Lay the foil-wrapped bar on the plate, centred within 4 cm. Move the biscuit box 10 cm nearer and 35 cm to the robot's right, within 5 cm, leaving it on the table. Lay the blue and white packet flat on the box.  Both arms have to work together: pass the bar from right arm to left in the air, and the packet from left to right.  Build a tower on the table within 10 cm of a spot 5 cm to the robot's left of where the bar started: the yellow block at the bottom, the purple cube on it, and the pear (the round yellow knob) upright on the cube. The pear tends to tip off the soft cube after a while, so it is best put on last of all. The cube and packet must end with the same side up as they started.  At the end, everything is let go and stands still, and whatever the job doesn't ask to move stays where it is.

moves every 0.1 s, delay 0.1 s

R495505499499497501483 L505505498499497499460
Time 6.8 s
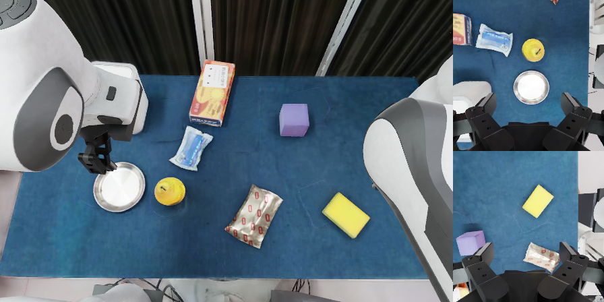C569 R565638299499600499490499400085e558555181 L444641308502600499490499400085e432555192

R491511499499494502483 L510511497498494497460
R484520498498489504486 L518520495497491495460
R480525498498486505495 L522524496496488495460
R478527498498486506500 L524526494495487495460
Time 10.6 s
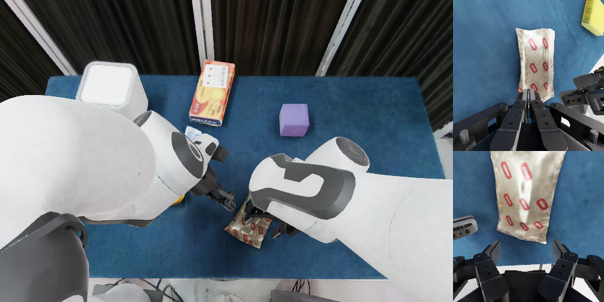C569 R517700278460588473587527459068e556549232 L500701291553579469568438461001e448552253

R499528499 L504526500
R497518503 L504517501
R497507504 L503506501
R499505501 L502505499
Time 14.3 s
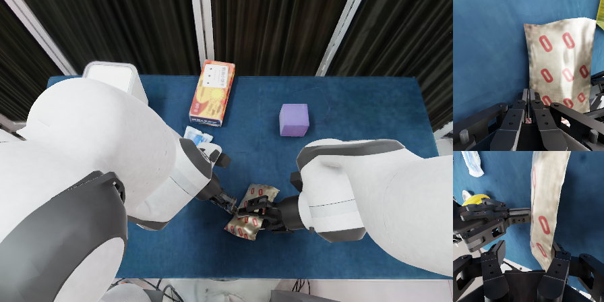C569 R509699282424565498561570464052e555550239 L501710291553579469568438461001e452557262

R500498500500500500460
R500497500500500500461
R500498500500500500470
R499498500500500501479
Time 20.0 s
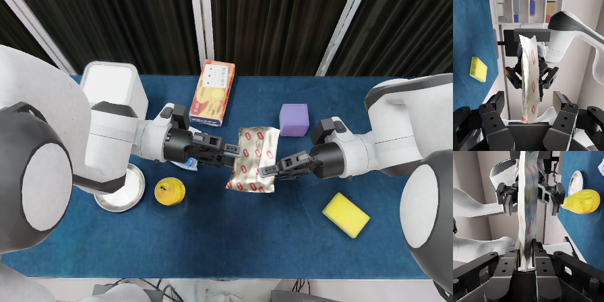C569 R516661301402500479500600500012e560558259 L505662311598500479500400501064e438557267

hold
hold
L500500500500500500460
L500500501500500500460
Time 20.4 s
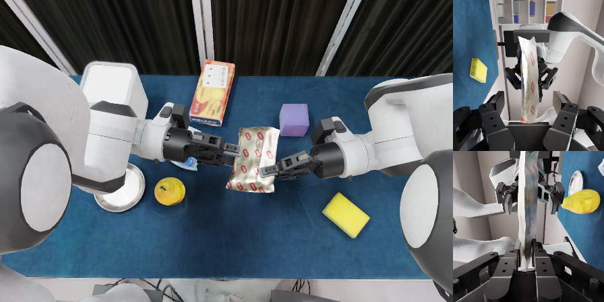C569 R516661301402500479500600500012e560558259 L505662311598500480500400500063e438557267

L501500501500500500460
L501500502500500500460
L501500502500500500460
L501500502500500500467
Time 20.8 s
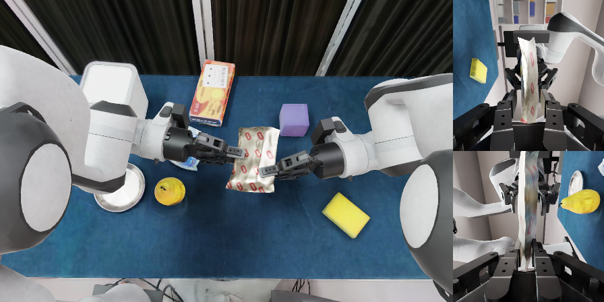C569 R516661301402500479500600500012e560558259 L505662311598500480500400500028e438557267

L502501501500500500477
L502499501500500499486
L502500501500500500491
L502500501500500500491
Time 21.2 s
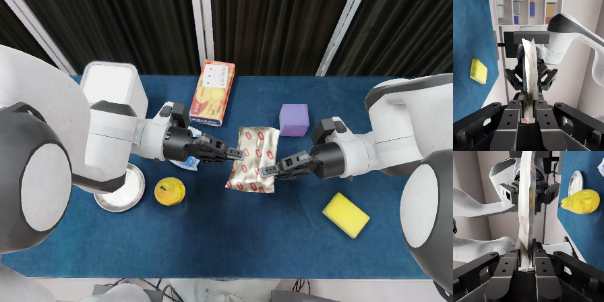C569 R516661301402500479500600500012e560558259 L505662312598500480500400500009e438557267

L502500501500500500491
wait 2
R499500500499500500540
R500500500499500500540
R500500500500500500540
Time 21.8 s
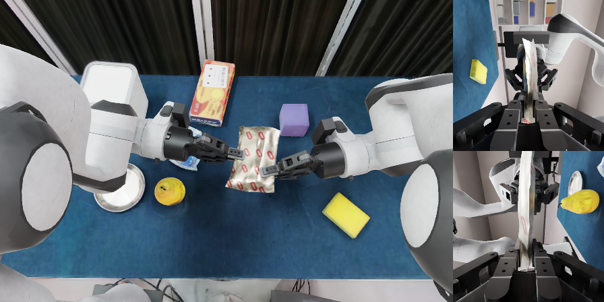C569 R516661301402501479501600499017e560558259 L505662312598500480500400500008e438557267

R502499501501500501540 L499501499500500500493
R510499503500500500540 L497500500500500500493
R516500504500500500540 L498500499500500500493
R526502504501500498539 L491499498500500501493
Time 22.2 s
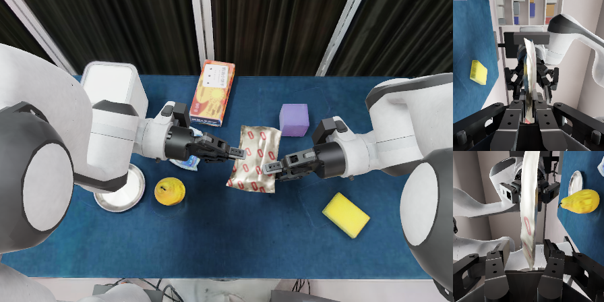C569 R517661301402500478501600500050e560559259 L506662312598500480500400500008e438557267

R532503504502500497530 L485498498500500502493
R532508501504499491522 L473496498500500504493
R528512497506497486513 L468495498500499506493
R520515494508496483505 L465496497501499506493
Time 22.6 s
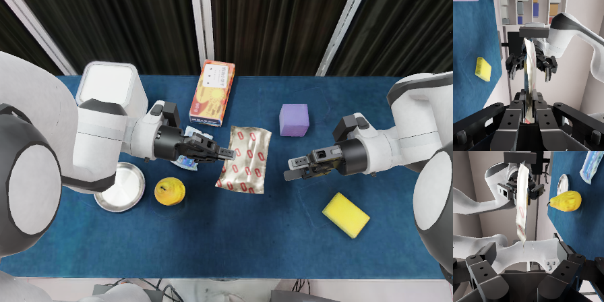C569 R530664303403511478510599505082e563558258 L498662312598504481504400500008e436556264

R517513493508497484500 L466498496501499506493
R517515492507497484500 L468500497500499506493
R518515492507496483500 L467499498500499506493
R518515493507496483500 L467498496500499506493
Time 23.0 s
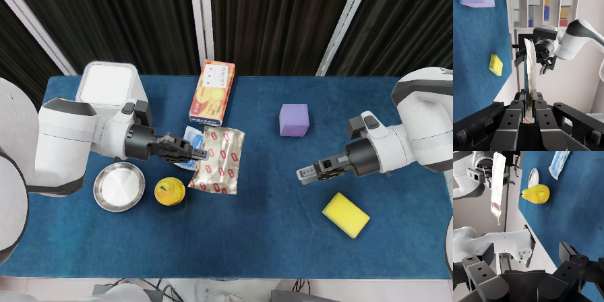C569 R537670300410536475533593518085e565553248 L483661311598513483513401499007e432553258

R518514493507496483500 L466499497501499506493
R518515492506495484500 L466500497501499506493
R518515493506494484500 L467500497500499506493
R518515494505494484500 L467500497500499506493
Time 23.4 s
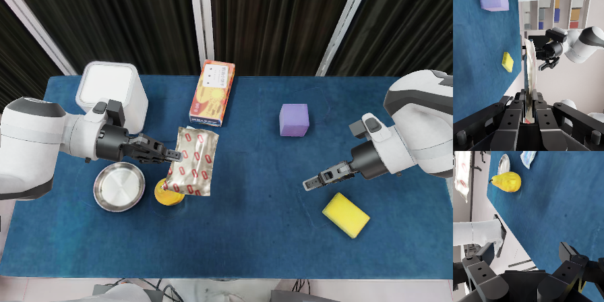C569 R545677298424560474552580530085e566550238 L469661310597521485521402499007e429551252

R518515493505494483500 L467500497501499506493
R518514493505494483500 L466503498501498507493
R518515493505494483500 L467504498501498507493
R519515493505493484500 L468506497501499506493
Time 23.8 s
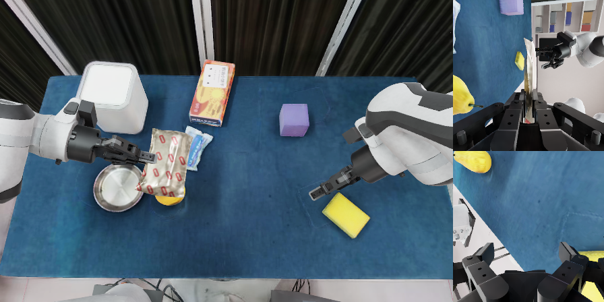C569 R552683295443578473566562542085e567548231 L455662309594530488530405498007e426550249

R519515493505493484500 L468508498500499506493
R519514494504493483500 L468512499500498507493
R519514494503493483500 L469515498501498507493
R519514494503493483500 L472518498501498507493
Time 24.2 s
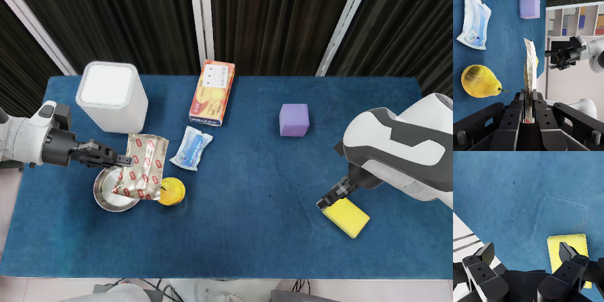C569 R560690293467591474573542553085e567548227 L441666308591540491540408499007e424550248

R520514494503493483500 L473520498501498506493
R519514493502492483500 L476523499501499506493
R519514493502492483500 L477525499501498506493
R519513495501493485500 L481525500501498506493
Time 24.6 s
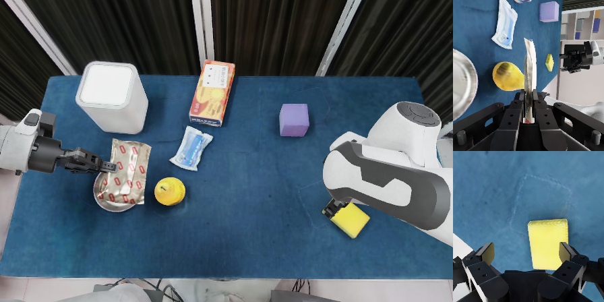C569 R567695290493596475574522564085e566548227 L430675307588548494548412499007e422552251

R517511496501494487500 L486522499501499505493
R514508498500496489500 L490517500501499504493
R508505499501498494500 L494509501
R506505499500498496500 L495508501
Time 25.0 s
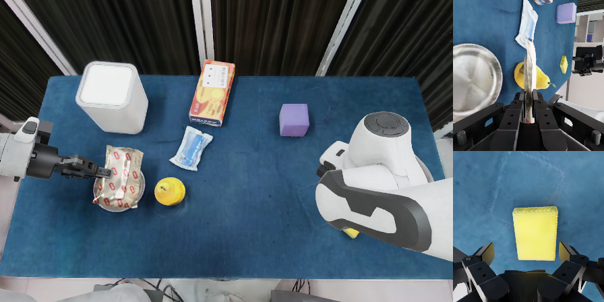C569 R572699289512596476571509570085e564548230 L425683307584554496554416499007e420554256

R508504499500498495500 L495509501500499502493
R508505498500498494500 L495511501
R506504500501498495500 L497508501
R506503499500498496500 L497507501501499501493
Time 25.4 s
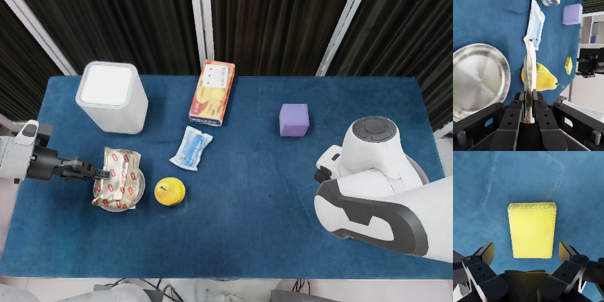C569 R574701288519595476569504572085e564548232 L423687307583555497555417499007e420555258

R506503499500499496500 L496508501
R505503499500499496500 L496506501501499502493
R505503500500498496500 L497506500
R504502500 L499504500
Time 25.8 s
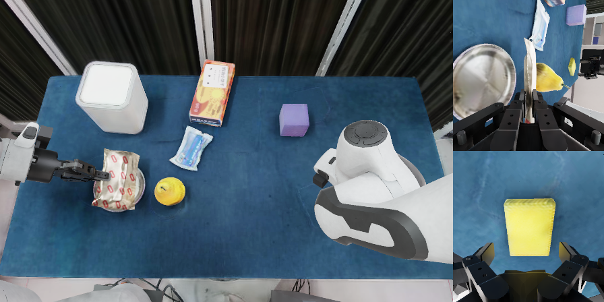C569 R576702288524594477567501574085e563549233 L421689307582557498557418499007e419555259

R502501501 L500502500
R502500501
hold
hold
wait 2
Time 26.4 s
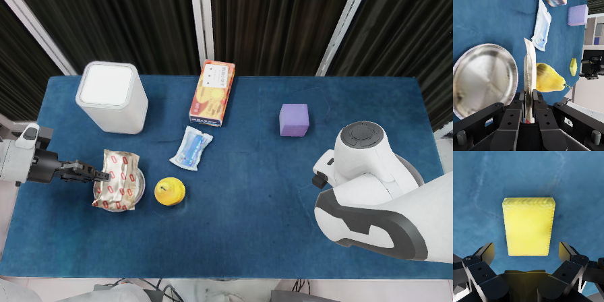C569 R577703287526594477567500574085e563549234 L421690307582557498557418499007e419556260

hold
R501507501 L500506501
R501514500 L500512502
R501511500 L500510502
R500509501 L501507502
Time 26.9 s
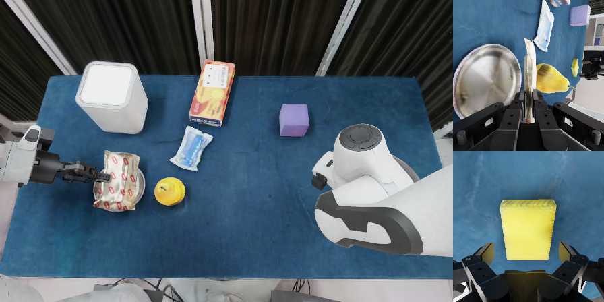C569 R577706287526594477567500574085e562550238 L421693307582557498557418499007e418557262

R501507501 L500505502
R501510500 L500508501
R501509500 L500507501
R501506501 L500505501
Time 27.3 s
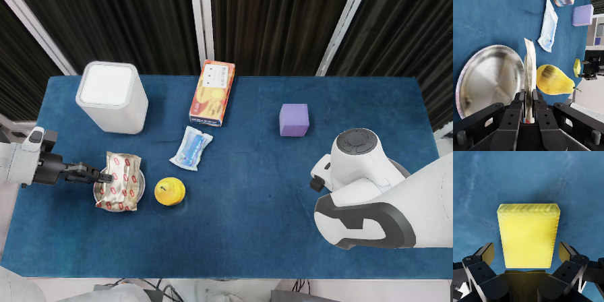C569 R577710287526594477567500574085e562551243 L421696307582557498557418499007e418558265

R501507500 L500504501
R501508500 L500506501
R501507501 L500505502
R501503501 L500502501
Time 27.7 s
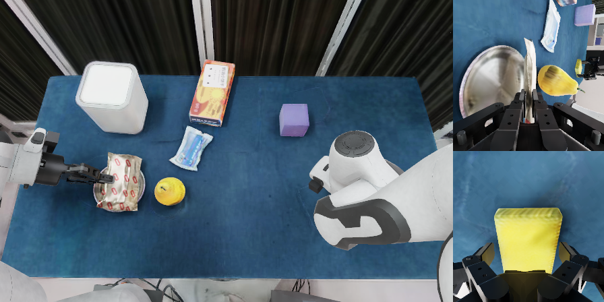C569 R577713287526594477567500574085e561553247 L421698308582557498557418499007e417559267

hold
hold
hold
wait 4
R500499499500501500460 L500501500500500500540
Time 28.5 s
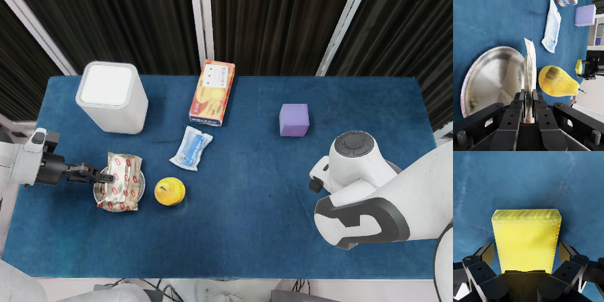C569 R577713288526594477567500574085e561553248 L421698308582557498557418499007e417560267

R500498499500501500460 L499502500500500500540
R500498500500500500460 L499505500500500500540
R500499500500500500460 L499507500500500500540
R500499500500500500460 L495508501500500500540
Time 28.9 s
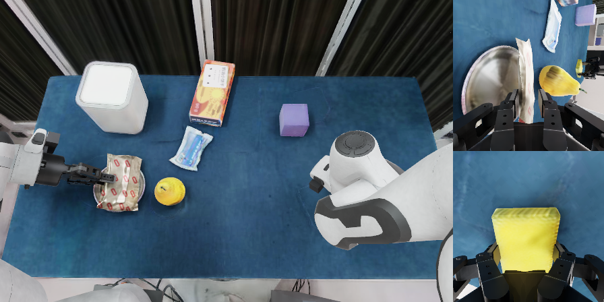C569 R577713288526594477567500574062e561553247 L421699308582557498557418499032e417560268

R500499499500500500460 L491506502500500500540
R499492499500501501460 L484500502500500500540
R499485500500501501460 L480494500500501500531
R490481499500503501490 L477482500500501499522
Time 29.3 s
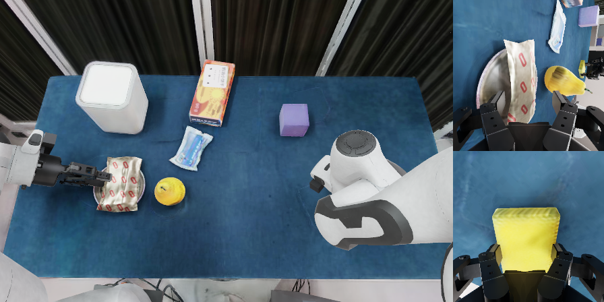C569 R577711288525594477568500574060e561552244 L417700308582558499558418499067e415561269

R480482498500505500490 L479473500499500499513
R480488497500504500490 L485476500
R477494498501506500490 L494483500
R473500497501509501490 L501488499
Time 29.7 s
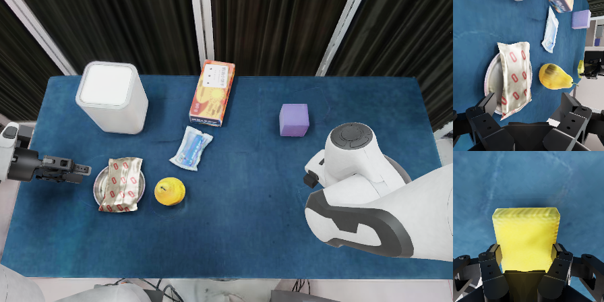C569 R571704287524594476572499569060e561549236 L409691308582557499557418499085e415559264

R464501497500510501490 L504481504500502502500
R464500498500510501490 L506473507501502505500
R467500499500509500490 L509477510501502506500
R467500498500509500490 L510486510501502507500
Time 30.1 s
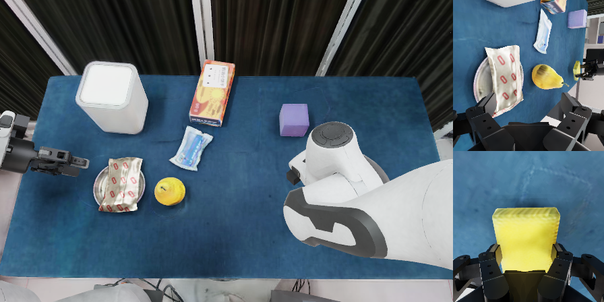C569 R557704286519595474581500558060e558549235 L411682311579561498561420497085e418555258

R465500498500510500490 L509494511501503507500
R466500499500510501490 L510493513501503507500
R466500498500509501490 L510491512501503507500
R466501497500509500490 L509492512501503507500
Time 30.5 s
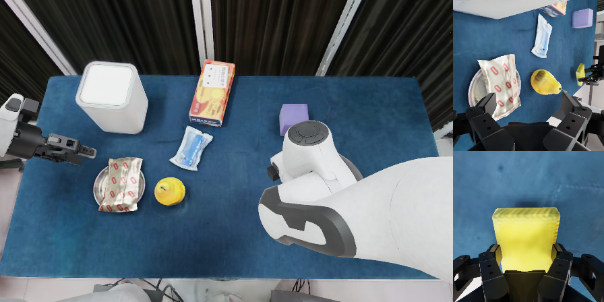C569 R543704285515595472589500546060e555549235 L415678316573568496568427493085e422552251

R465500497499510500490 L510492512501503507500
R466500498499510500490 L510493512501503507500
R466500499499510500490 L510493512501504507500
R466501498500509500490 L509492513501504507500
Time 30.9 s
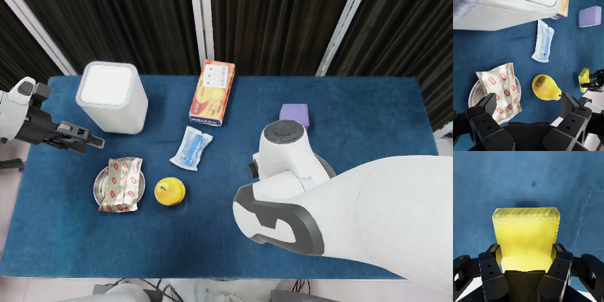C569 R529703283511595470594500533060e551550237 L419675322565576494575435488085e425550247

R465501498499509501490 L509492513500503507500
R466501498499510500490 L509492513500503507500
R466500498499510500490 L509492513500504507500
R465500497499509500490 L509492513501504507500
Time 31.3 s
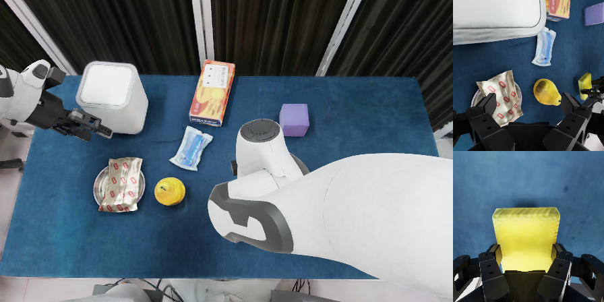C569 R515703282506595469598500519060e547551239 L423671327557582492580443483085e428549244

R465500497499510500490 L509492513501503507500
R467501498498509500490 L509492512500503506500
R479501499499505500490 L505495507499502504500
R486507500499504500490 L504496507499502503500
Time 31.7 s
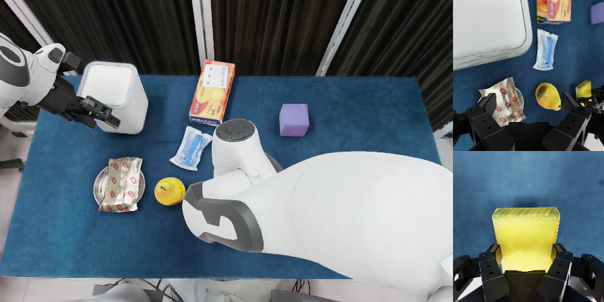C569 R502703281503594467600500507060e543553241 L427668333549587490584450478085e430549243

R488511500499505500490 L504497506500502504500
R484514500499504500490 L506496509500502504500
R487509500 L504497506500502503500
R494507500 L501498504
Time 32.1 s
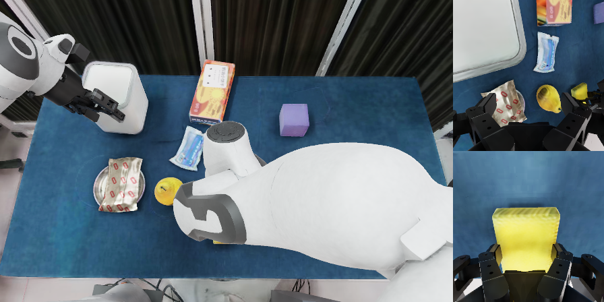C569 R497707281501594465600499502060e540555245 L429666335544589489586455476085e431549243

R498508500500501501490 L502498504500501502500
R499510500 L504498504499502503500
R498509500 L504498505499502503500
R498508500 L502498505
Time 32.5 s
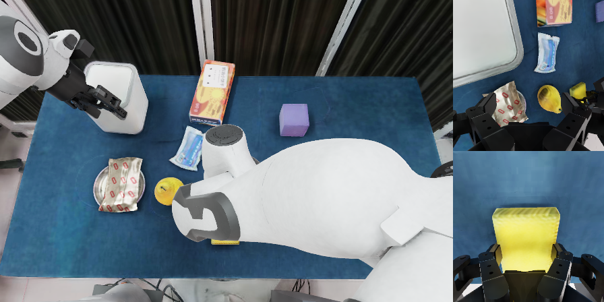C569 R496710280501594465600500501060e538556248 L430665337541590488587457474085e431549243

R497508501 L501498504500501502500
R498508501 L502499503
R498504501 L502499502
hold
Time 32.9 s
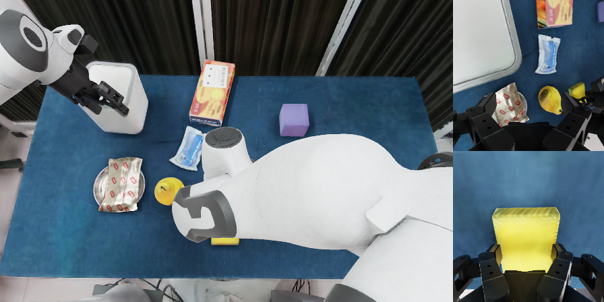C569 R496713280501594465600499501060e537557250 L431664338539591488587459473085e431549244

hold
hold
hold
hold
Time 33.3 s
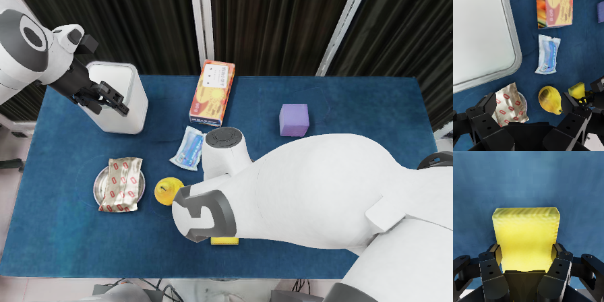C569 R496713280501594465600500501060e537558250 L431664338539591488587459473085e431549244

hold
hold
R500499500500501500525
R500499500500501500525
R500498500500500500525
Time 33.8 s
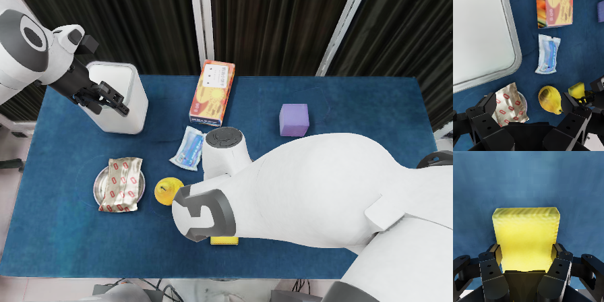C569 R496713281500594465600500501063e537558250 L431664338539591488587459473085e431549244

R500498500500500500519
R501487500500500500511
R501477500
R506467507501500499500
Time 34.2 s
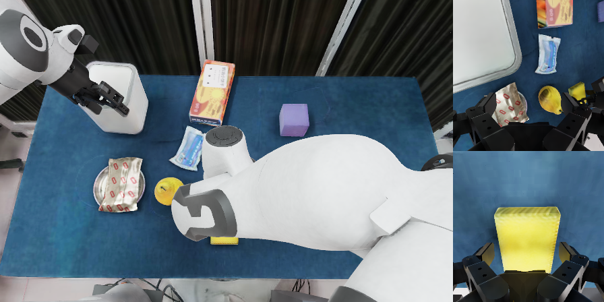C569 R495710281500594465600501501085e538556248 L431664338539591488587459473085e431549244

R512466514502500499500
R519480522503501499500
R521491525503500499500
R520499526503500499500
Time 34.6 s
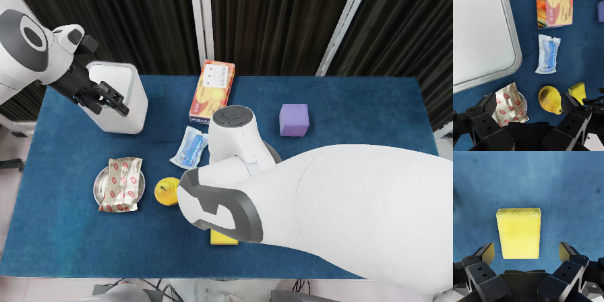C569 R500699288500595469600500500085e545552241 L431664338539591488587459473085e431549244

R518498528504500500500
R519496528504500500500
R520497527503500499500
R519497528503500499500
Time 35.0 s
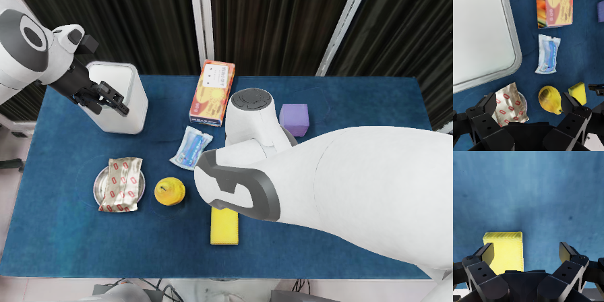C569 R508698300500597475600500500085e547552243 L431664338539591488587459473085e431549244

R519497528503500500500
R519496527504500500500
R519496527504500500500
R519497527504500499500
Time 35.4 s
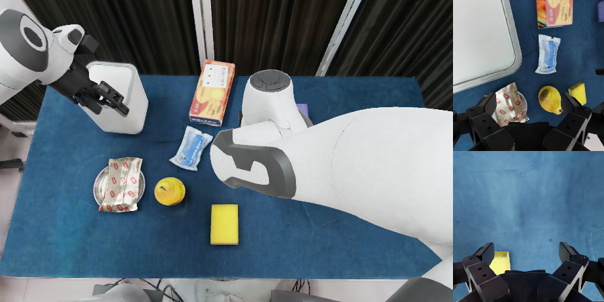C569 R516696311500598480600500500085e548553246 L431664338539591488587459473085e431549244

R519498528503500499500
R520497528503500500500
R519497527503500500500
R519496527504500500500
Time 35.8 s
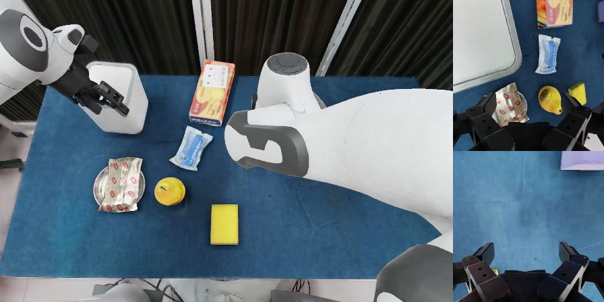C569 R524695323500599485600500500085e549554249 L431664338539591488587459473085e431549244

R518497527504500499500
R519497528503501499500
R520497528503501500500
R519497528503500500500
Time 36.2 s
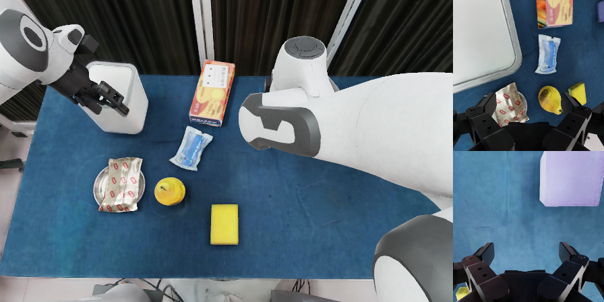C569 R531694335500600491600500499085e551556253 L431664338539591488587459473085e431549244

R519496527504500500500
R516497525503500500500
R515498521503500500500
R512498516
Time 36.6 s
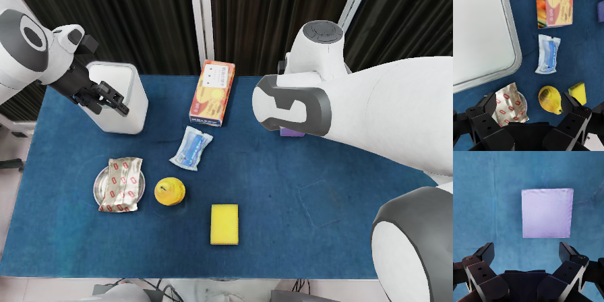C569 R539693346500600496600500499085e552558257 L431664338539591488587459473085e431549244

R506499508
R505499507501500499500
R506499508
R507498509
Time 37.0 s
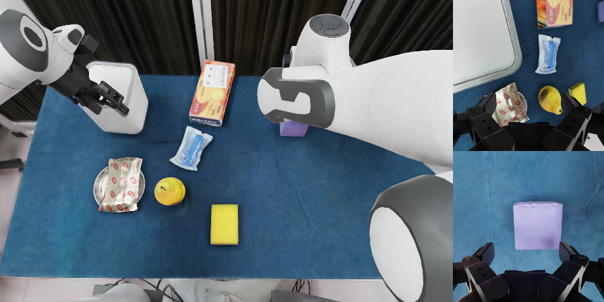C569 R541692350500600498600500499085e553559259 L431664338539591488587459473085e431549244

R506498507
R505498506501500500500
R505499506
R506500505
